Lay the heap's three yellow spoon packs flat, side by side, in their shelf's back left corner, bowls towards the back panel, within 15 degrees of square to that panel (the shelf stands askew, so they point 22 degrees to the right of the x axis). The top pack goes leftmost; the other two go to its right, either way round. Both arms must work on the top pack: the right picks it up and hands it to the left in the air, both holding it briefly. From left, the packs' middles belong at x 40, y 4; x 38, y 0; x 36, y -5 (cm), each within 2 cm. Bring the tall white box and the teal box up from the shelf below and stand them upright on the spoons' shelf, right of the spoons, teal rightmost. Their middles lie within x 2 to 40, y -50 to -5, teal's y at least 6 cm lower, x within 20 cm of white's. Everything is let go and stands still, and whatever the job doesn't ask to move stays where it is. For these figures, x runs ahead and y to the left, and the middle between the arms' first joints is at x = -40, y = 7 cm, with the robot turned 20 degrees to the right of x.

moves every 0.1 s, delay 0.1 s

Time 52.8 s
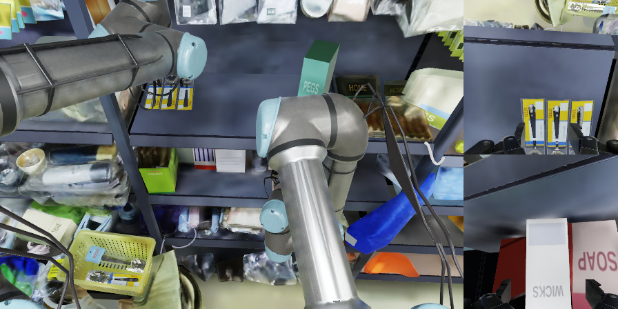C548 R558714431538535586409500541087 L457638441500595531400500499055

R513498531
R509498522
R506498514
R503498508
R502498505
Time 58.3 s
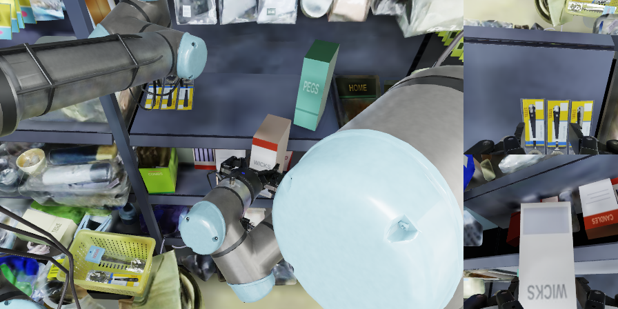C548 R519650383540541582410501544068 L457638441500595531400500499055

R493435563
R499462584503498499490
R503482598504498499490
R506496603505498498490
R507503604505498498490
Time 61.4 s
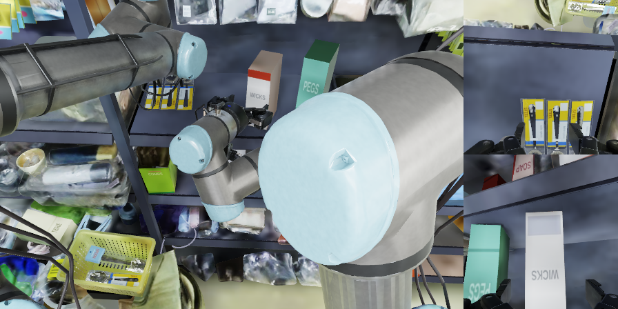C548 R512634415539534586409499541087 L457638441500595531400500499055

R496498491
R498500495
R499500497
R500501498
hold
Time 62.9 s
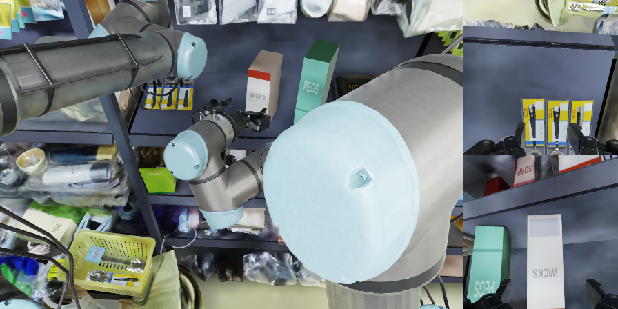C548 R510633412539534586409500541087 L457638441500595531400500499055

hold
hold
hold
hold
hold
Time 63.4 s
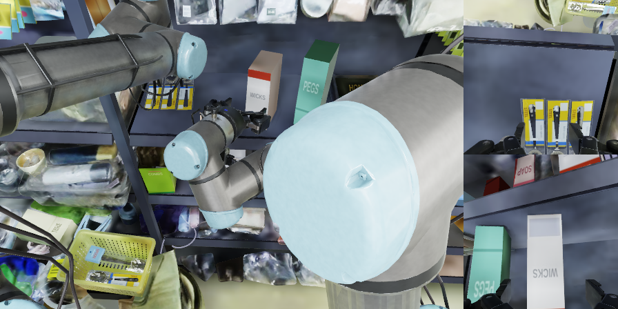C548 R510633412539534586409500541087 L457638441500595531400500499055

done
